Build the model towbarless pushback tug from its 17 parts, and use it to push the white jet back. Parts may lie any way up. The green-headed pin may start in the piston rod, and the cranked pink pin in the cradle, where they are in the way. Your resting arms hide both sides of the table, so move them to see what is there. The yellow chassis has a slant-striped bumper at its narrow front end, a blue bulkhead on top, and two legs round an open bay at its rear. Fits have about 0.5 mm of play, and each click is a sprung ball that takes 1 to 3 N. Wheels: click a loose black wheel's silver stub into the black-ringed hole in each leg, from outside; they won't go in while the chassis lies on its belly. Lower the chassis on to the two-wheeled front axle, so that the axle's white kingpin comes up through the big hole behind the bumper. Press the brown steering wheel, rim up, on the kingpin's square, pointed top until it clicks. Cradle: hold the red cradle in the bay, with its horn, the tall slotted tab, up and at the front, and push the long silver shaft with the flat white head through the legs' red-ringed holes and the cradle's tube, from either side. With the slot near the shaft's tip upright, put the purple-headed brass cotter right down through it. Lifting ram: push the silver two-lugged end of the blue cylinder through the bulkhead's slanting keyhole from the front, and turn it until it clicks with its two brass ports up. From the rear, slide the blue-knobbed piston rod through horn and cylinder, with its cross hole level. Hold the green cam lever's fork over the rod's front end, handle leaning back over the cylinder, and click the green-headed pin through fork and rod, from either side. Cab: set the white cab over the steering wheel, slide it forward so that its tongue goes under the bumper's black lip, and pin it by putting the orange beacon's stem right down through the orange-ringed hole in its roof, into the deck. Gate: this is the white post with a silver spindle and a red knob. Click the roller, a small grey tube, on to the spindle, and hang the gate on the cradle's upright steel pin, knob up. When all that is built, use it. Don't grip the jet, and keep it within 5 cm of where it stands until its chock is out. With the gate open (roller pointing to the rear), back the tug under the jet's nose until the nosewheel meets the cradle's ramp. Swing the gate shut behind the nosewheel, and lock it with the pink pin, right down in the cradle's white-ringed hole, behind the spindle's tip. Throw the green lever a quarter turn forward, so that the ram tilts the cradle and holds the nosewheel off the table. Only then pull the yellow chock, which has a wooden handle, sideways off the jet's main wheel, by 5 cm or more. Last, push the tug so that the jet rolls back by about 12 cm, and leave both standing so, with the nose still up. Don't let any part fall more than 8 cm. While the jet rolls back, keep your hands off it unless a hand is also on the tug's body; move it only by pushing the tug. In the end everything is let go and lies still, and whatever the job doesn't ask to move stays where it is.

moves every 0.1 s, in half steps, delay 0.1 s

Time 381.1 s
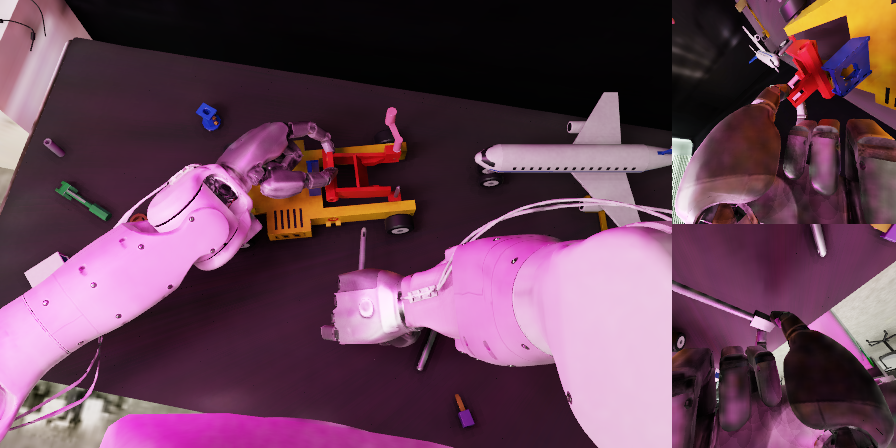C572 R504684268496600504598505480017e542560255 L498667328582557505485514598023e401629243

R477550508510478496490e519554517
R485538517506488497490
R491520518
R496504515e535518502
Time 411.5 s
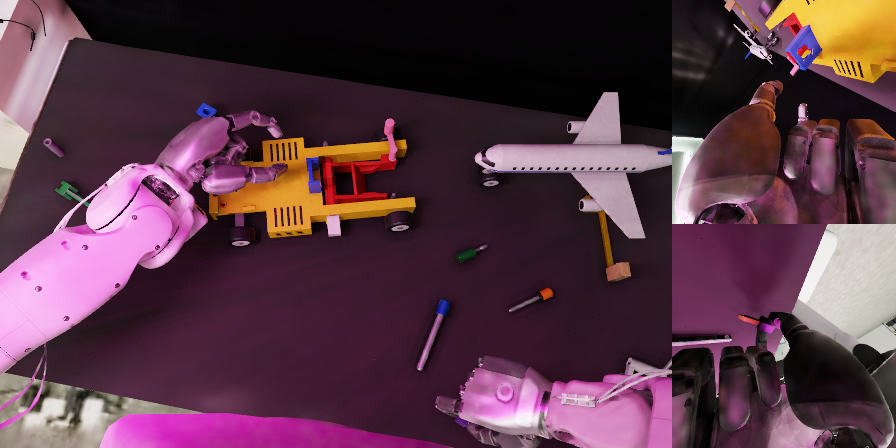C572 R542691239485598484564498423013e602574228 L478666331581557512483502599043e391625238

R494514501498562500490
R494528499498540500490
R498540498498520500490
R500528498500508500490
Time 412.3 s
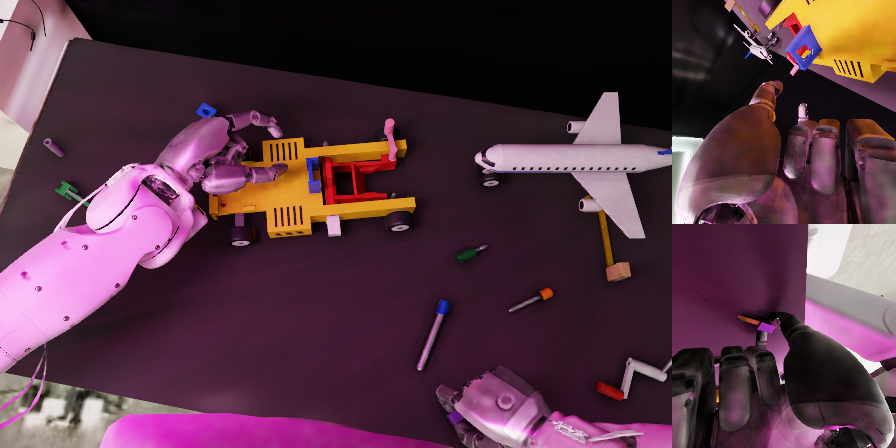C572 R541698239480597489536497407013e606583224 L478666331581557512483502599043e391625238

hold
R500500500500500500526
R500500500500500500526
R500500500500500500519
R500500500
hold
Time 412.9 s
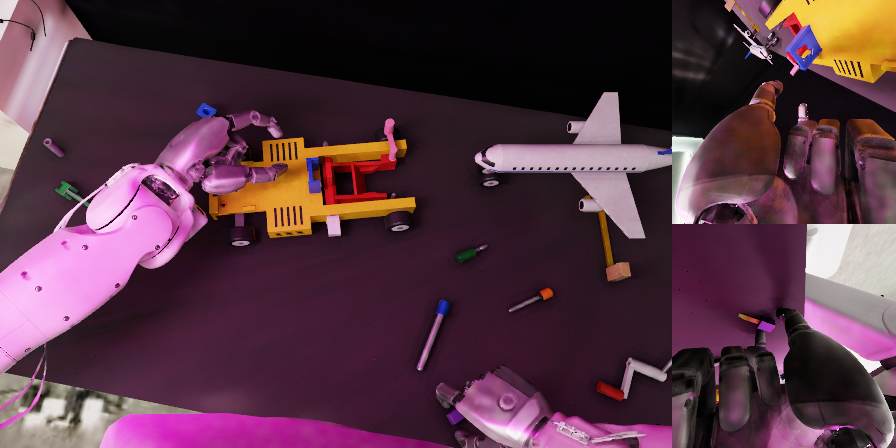C572 R542698239480597489536497407034e606582223 L478666331581557512483502599043e391625238

R502498500
R502496500
hold
hold
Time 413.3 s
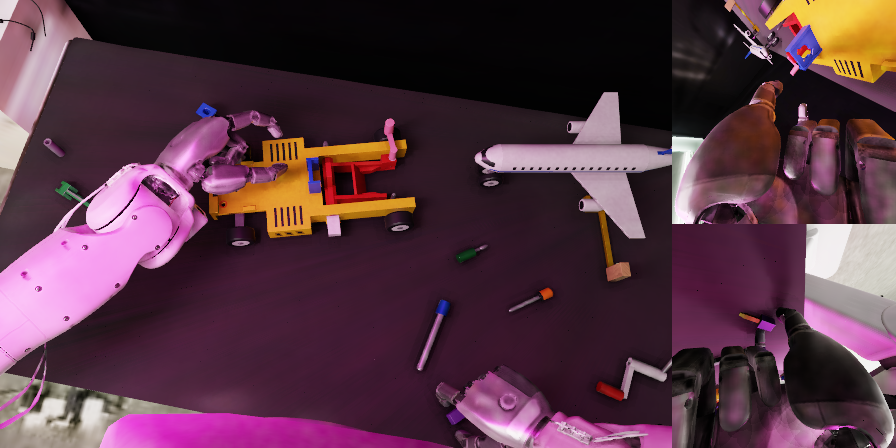C572 R542697239480597489536497407034e606582223 L478666331581557512483502599043e391625238

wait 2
R502500500495500507500
R502498500492500515500
R503496504488500526500
R505496503483500533500
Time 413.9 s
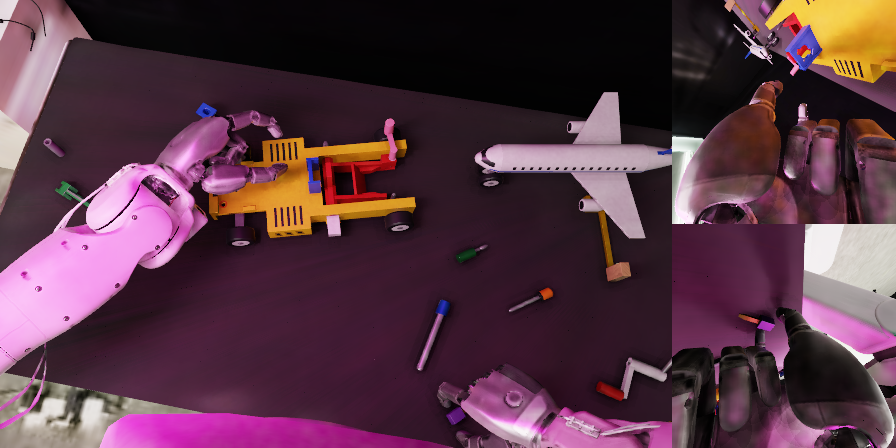C572 R542697239469593483537495407034e607584222 L478666331581557512483502599043e391625238

R505502503483500533494
R505510503483500531494
R502510502488498524495
R502508500492498515500e506528485
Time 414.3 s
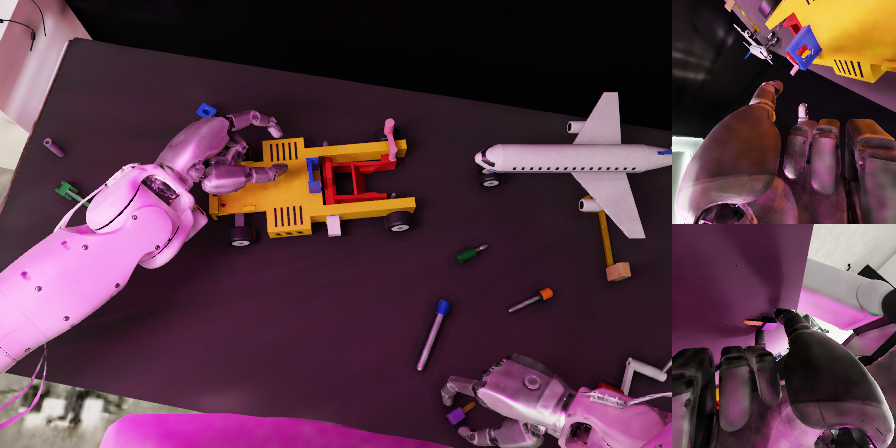C572 R543698240449581473539493408029e607589220 L478666331581557512483502599043e391625238

R500504498495500507487e507516483
R499502496498502500488
R501502496500500498481
R502500498500500500486
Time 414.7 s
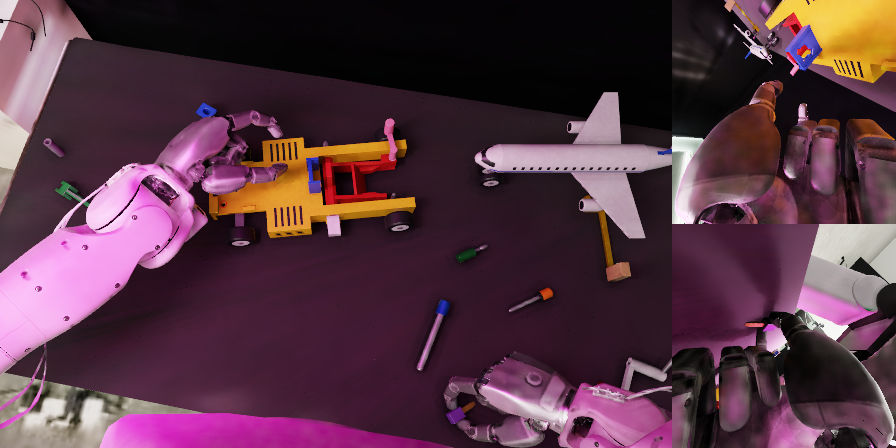C572 R543698240446579471539493408013e608591218 L478666331581557512483502599043e391625238

R502500500500500500489
R500500500500500500489
R500500500500500500489
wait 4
R489486516503498495490 L481484493493500493500
R475472531507498493490 L463470488488498488500
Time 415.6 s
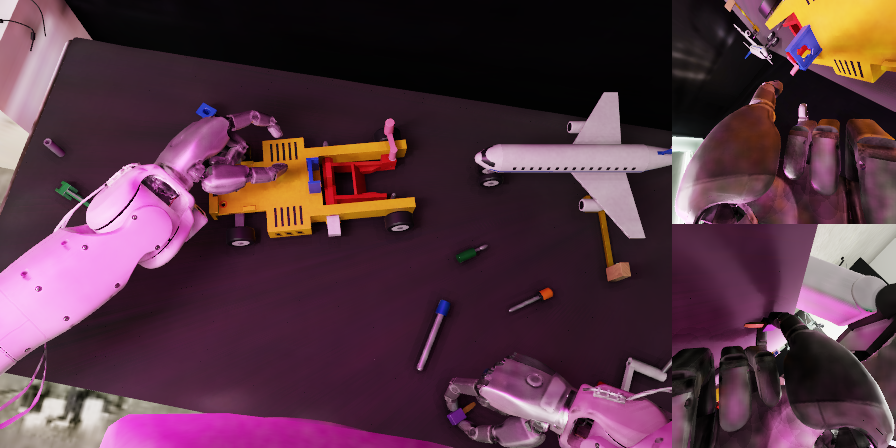C572 R541696242448581472539493408013e607589220 L476664330583554511483506598043e388623236

R453462557512498490490 L458472468472494478496
R438458575518496487490 L461476450458492466500
R431458583522496488490 L476494441452490466500
R431462583522496488490 L492506439452490466500
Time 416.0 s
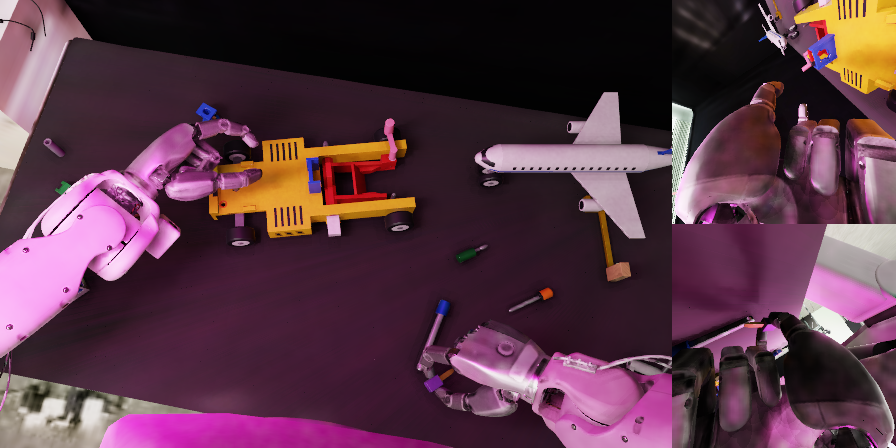C572 R530689256455588482540501408013e603585227 L470660322593537504482536592042e382620230

R428468581522496488490 L504516437450490466500
R427472583523498490490 L512522437450490468500
R427476583523498492490 L524530435448488470494
R427480583525498492490 L532536434448488470494
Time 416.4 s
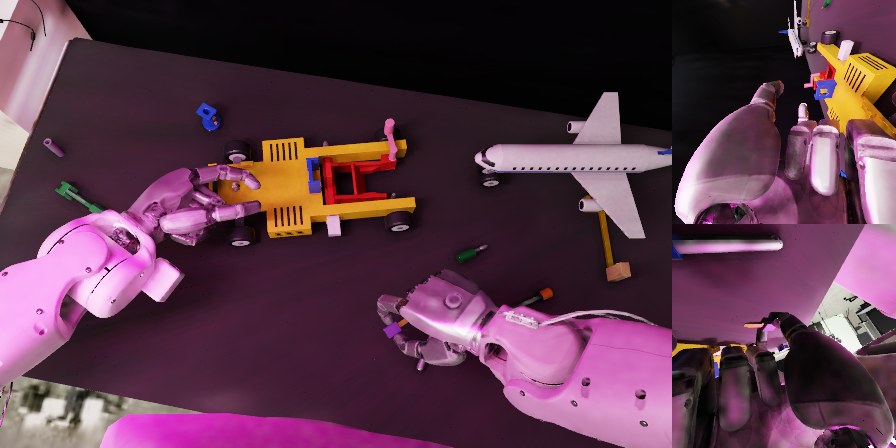C572 R515683274463593497542514410013e594582238 L472664309599514502489571570038e380620224

R432488576523500494490 L545546432448488470500
R439494569520500497490 L554554432447488472500e518530485
R457502546514498498490 L564562436451490476500e529540489
R474506525508498499490 L571566441460490478500
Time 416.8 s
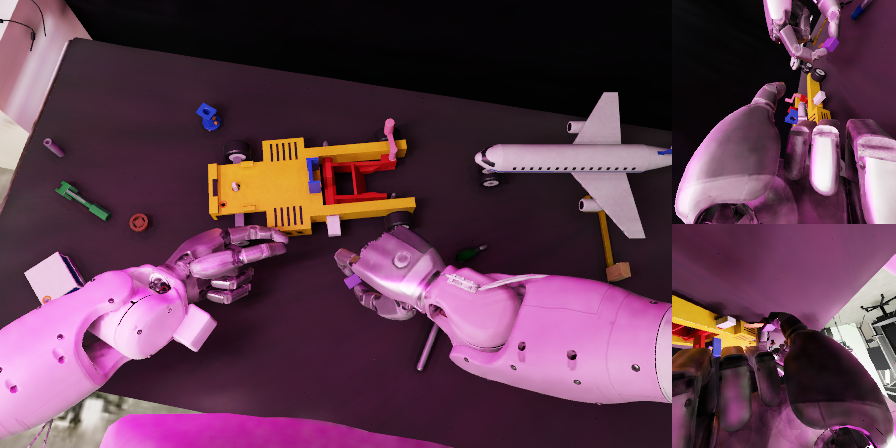C572 R503681288466594510543525413013e585584246 L483675295599495509501592538035e383626220

R488504510 L558552460473494486500
R496500503 L541534477487498494500
L521516490493498497500
L506504497
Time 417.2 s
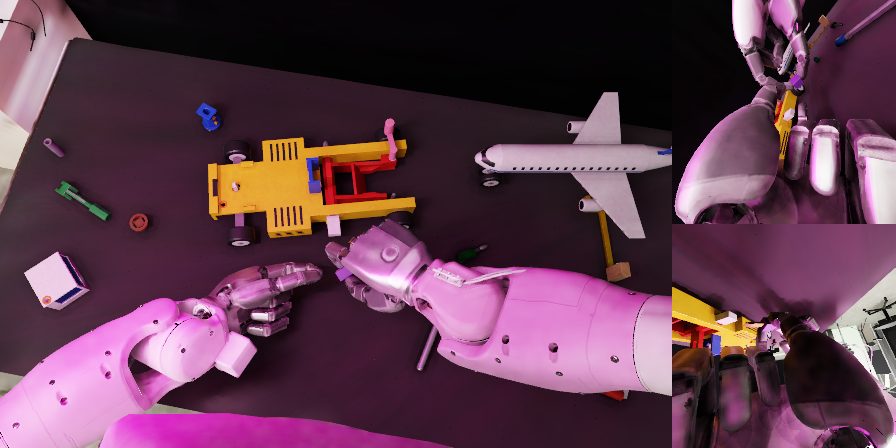C572 R501682289467594511543526413013e583585248 L493683289599490513507596526035e389633218

hold
hold
L511500502502502502500
L521500505504502501500
L532496509504502499495
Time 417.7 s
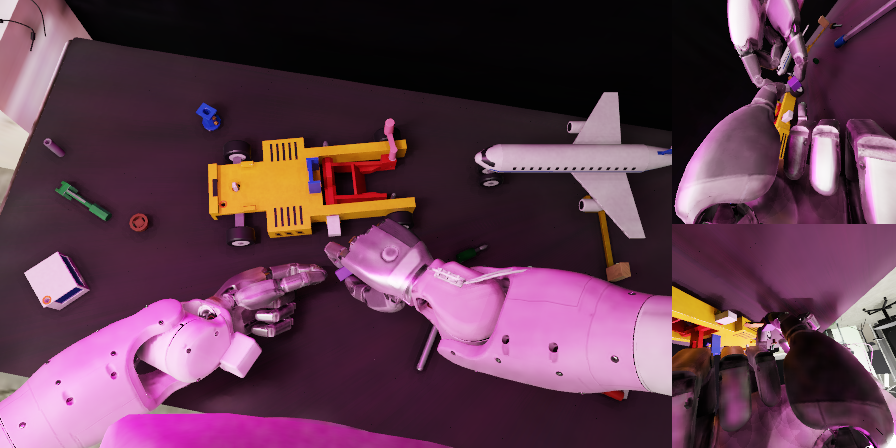C572 R501682289466593511543526414013e583585248 L495683290599490512507596527033e392635219

L538496510504500499495
L532496507502500500494
L521496503
L509498503500500500487
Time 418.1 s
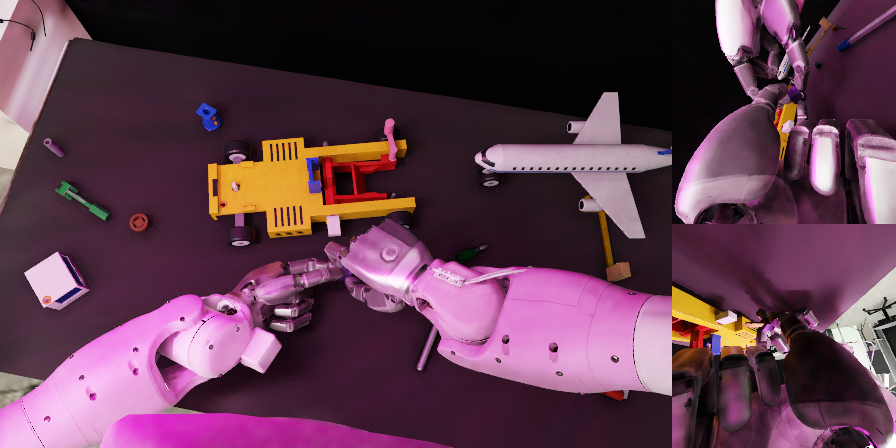C572 R501682289466593511543526414013e583585248 L501682291599489512507596528026e395637220

L501500504500500500489
L498500502500500500483
L500500500500500500488
L500500500500500500491
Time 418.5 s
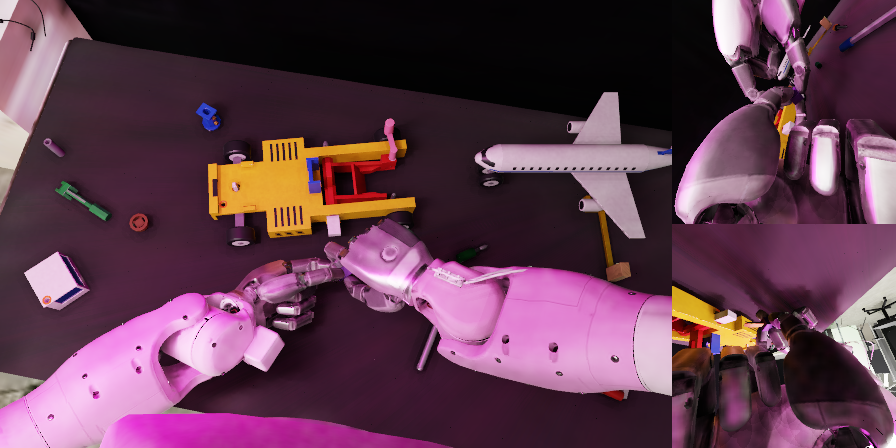C572 R501682289466593511543526414013e583585248 L501682291599489512507596528011e395637221

L500500500500500500491
L500500500500500500491
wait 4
R502502500500500500532
R502502500500500500532
R500502500500500500523
hold
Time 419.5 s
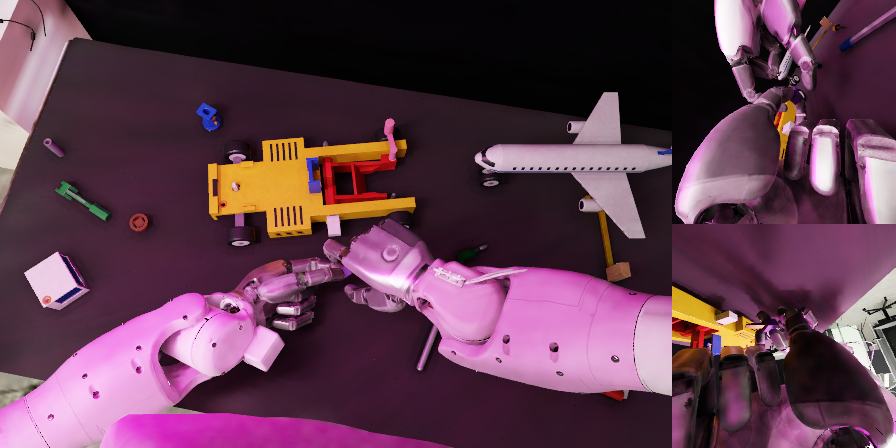C572 R502682290466593512543526414040e583585248 L501682291599489512507596528011e395637221

hold
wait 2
R504486497
R510474496
R516460497
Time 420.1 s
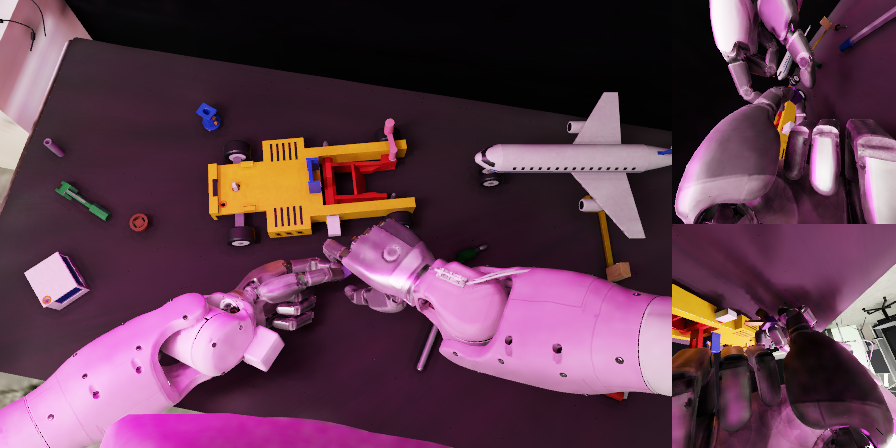C572 R502679289466593512543526414040e585582246 L501682291599489512507596528011e395637221

R519448495
R517458495
R512472498
R506486499
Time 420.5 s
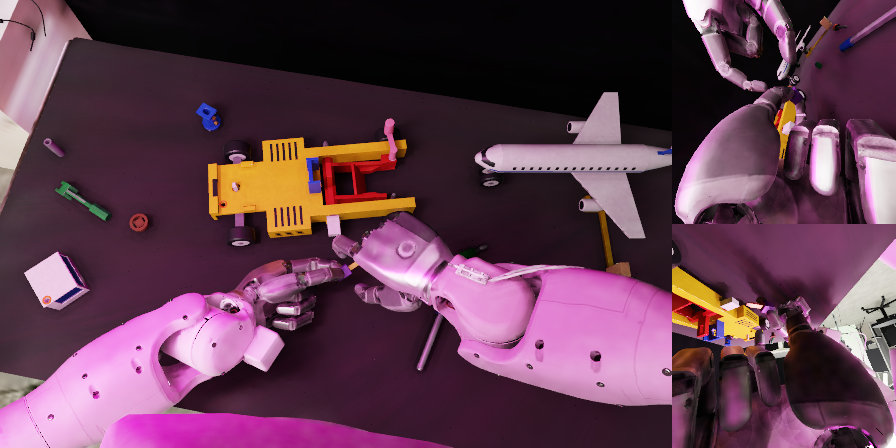C572 R505671288466593512543526414040e588577243 L501682291599489512507596528011e395637221

hold
hold
hold
R499496518499502496492
R496492537499502492492
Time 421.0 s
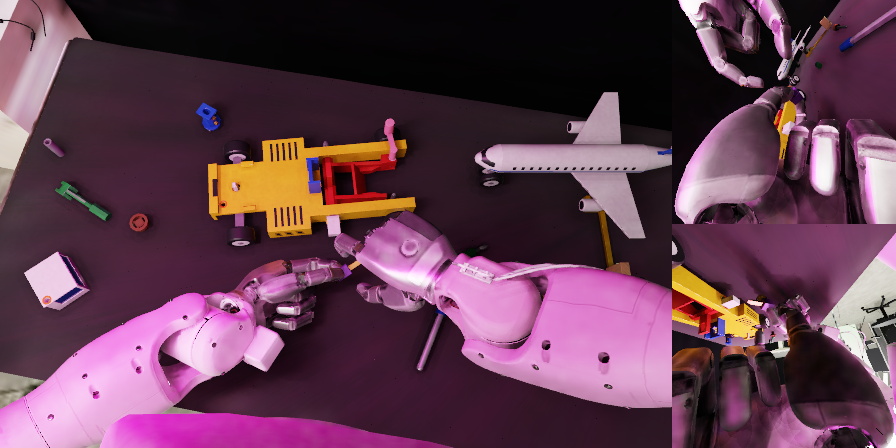C572 R506670290467594511543525413039e587576244 L501682291599489512507596528011e395637221

R498492573496504487483
R501496603491508481487
R516504607481516485484 L499478506509504505491
R529510601472524489490 L500456514518508509491
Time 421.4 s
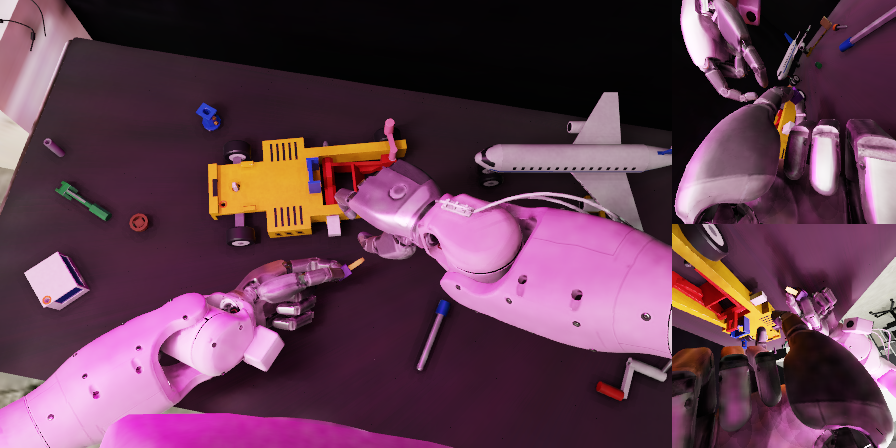C572 R507669309479598505538513409013e581576248 L501681292599490511506595531011e395636222

R545522576463528494495 L497446529533514515491
R555530552456530501500 L496444537546520521491
R559542523453530508500 L496450539550524522491
R555550501453528512500 L496460539550524522491
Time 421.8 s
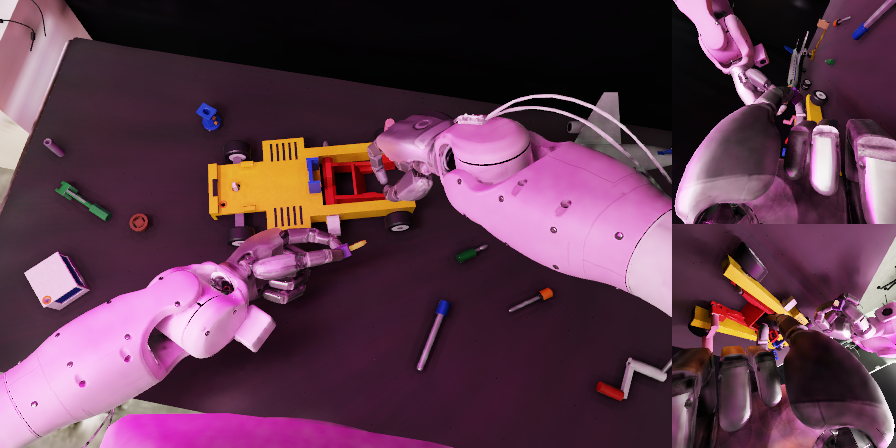C572 R519676321477595479517482403005e575583252 L501669298600503495500582558011e392632228

R539554493467520510500 L494468539550524520491
R521554492481510505500 L496472539550526520491
R509538494490504504500 L496476537550526520491
R502522498 L496478537550526520491
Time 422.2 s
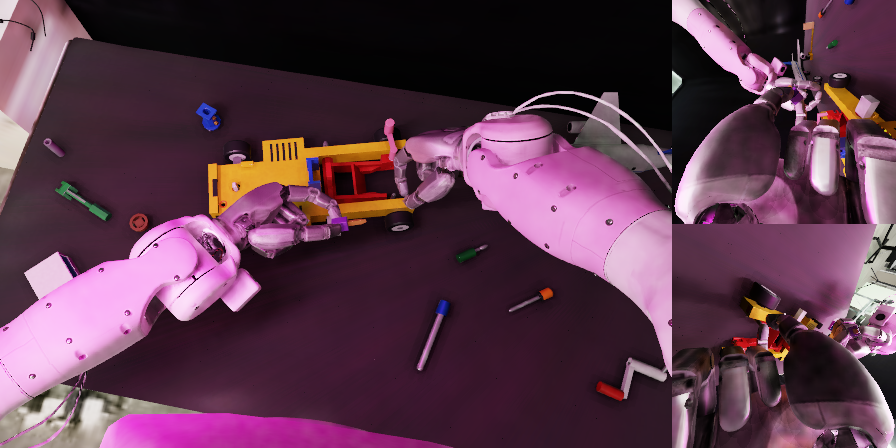C572 R525686320469588465509466406005e573592253 L500663307595526480504551586011e392626237

R498510500 L496482537548528520491
L498484535548528520491
L498488535548530518491
L498490535546530519491
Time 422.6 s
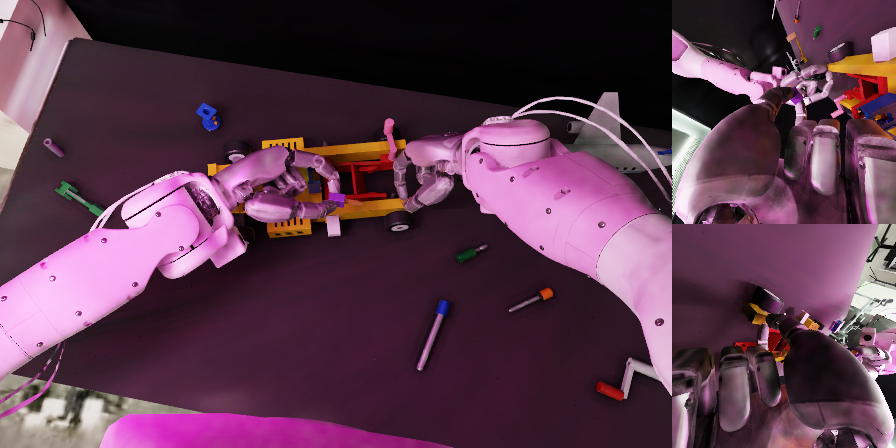C572 R525687320469588465509466406005e572593253 L499661313585545474517522596011e394622244

L498492535546530521491e515470542
L497494533546530523491e517468544
L498496535547530525491
L497498533545532525491
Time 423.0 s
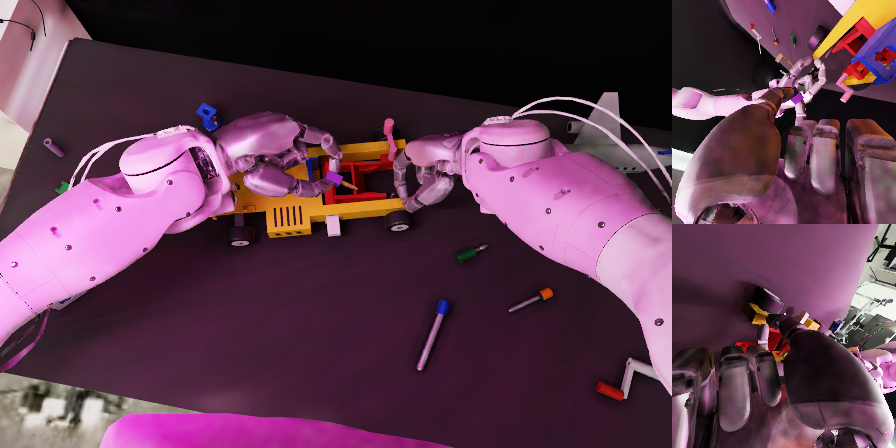C572 R525687320469588465509466406005e572593253 L498661320569568477537494593011e398617253

L497500533543532525491
L497502533543532525491
L499502533543530525492
L500504535541530528492
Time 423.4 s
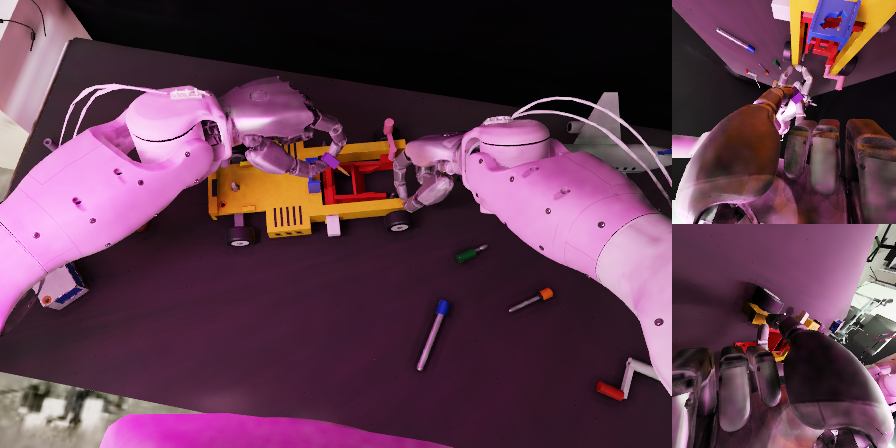C572 R525687320469588465509466406005e572593253 L497662327547588490564475573011e405611261

L497508533539530530492
L497510533542530532492
L497512533540530534492e532458531
L498514535538530534492e536454533
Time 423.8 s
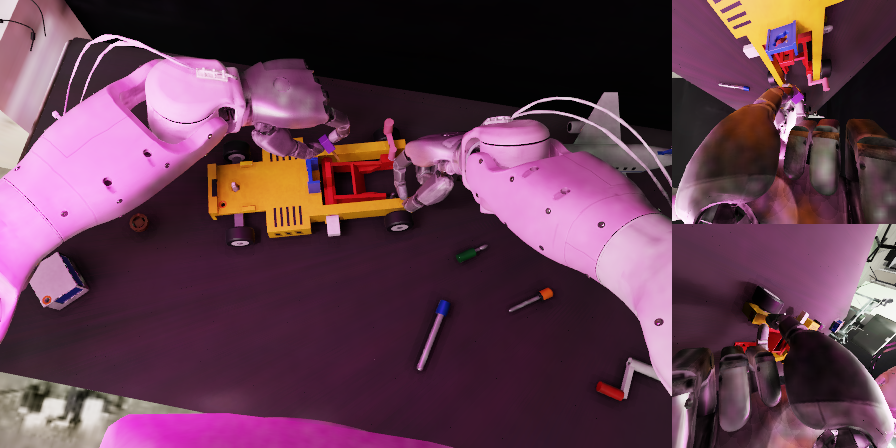C572 R525687320469588465509466406005e572593253 L496666333526596507582474551011e411606266

L498518535538528536492
L499524533539526538492
L499534533537524536492
L499544531534520535492e550470520
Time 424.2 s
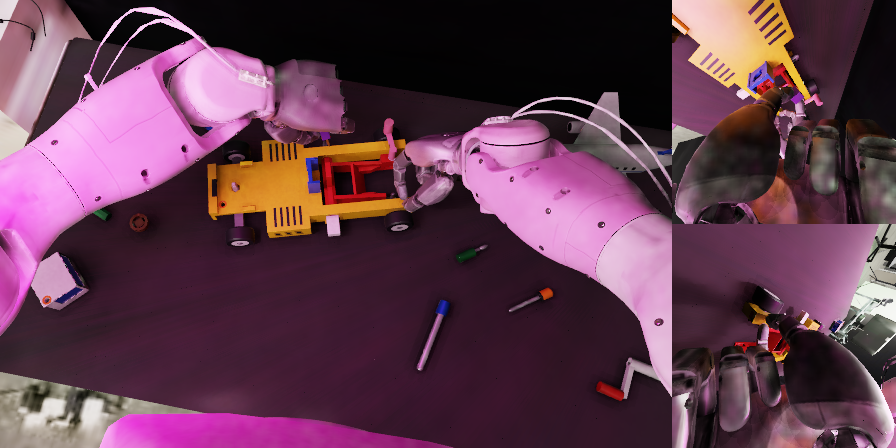C572 R525687320469588465509466406005e572593253 L495674341500594535596491526011e420600271

L501548518522512523492e545476517
L500542512510508512492
L501532504503504506492
L502522498
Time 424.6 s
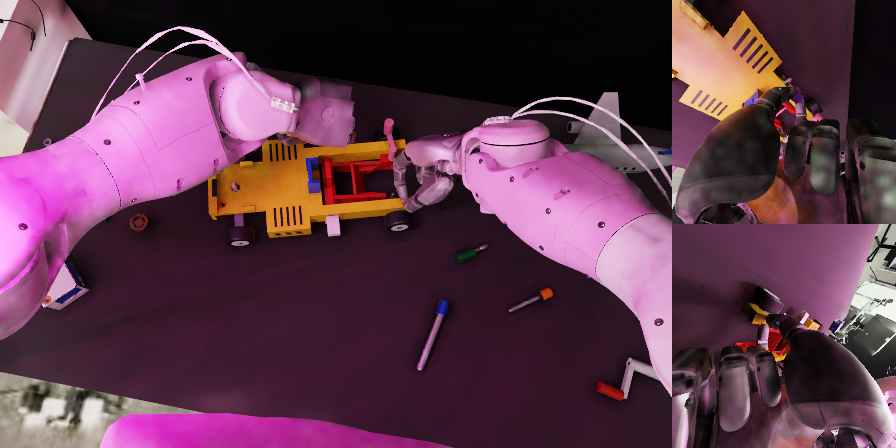C572 R525687320469588465509466406005e572593253 L494681343494591542598497521011e426598273

L502510500e511490504
Le509486505
L500496502
hold
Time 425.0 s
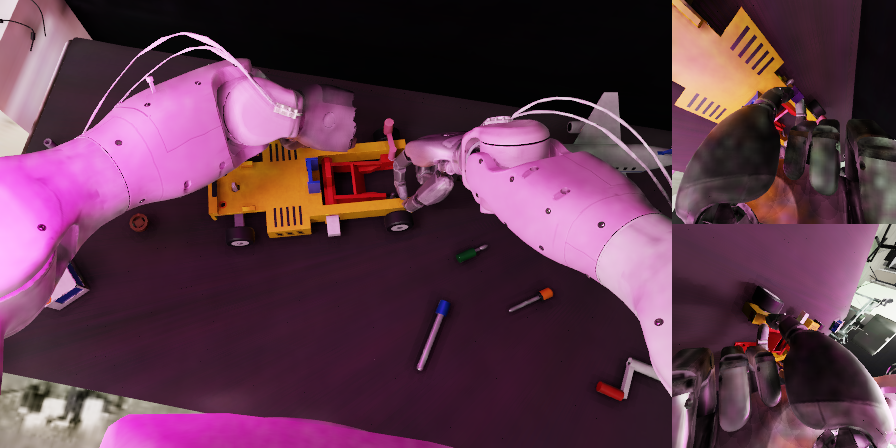C572 R525687320469588465509466406005e572593253 L494683343493591542598498521011e428597273

hold
hold
hold
hold
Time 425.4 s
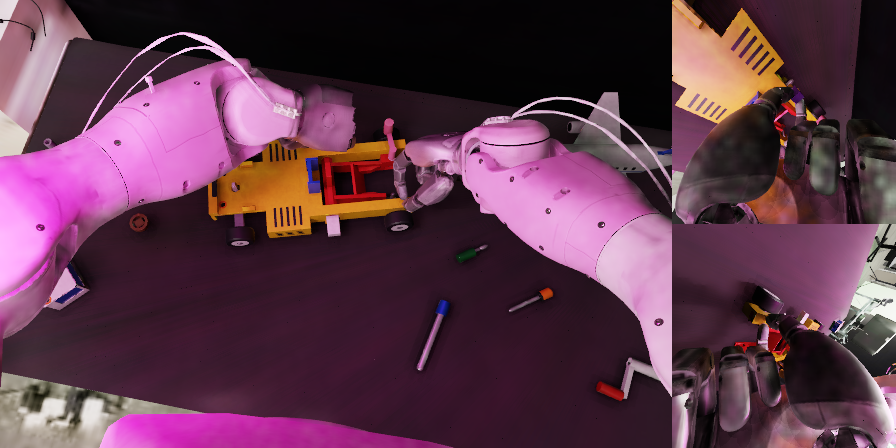C572 R525687320469588465509466406005e572593253 L494682343493591542598497521011e427597273

hold
hold
R500504500
R500504500
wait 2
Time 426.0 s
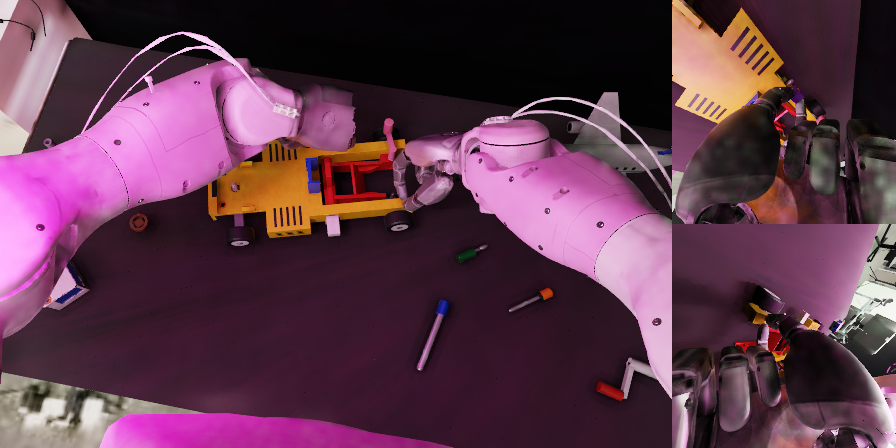C572 R525687320469588465509466406005e572593253 L494682343494591542598497521011e427597273

hold
R502500498
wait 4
R502502500 L502500500502498498492
L504500499501496496492
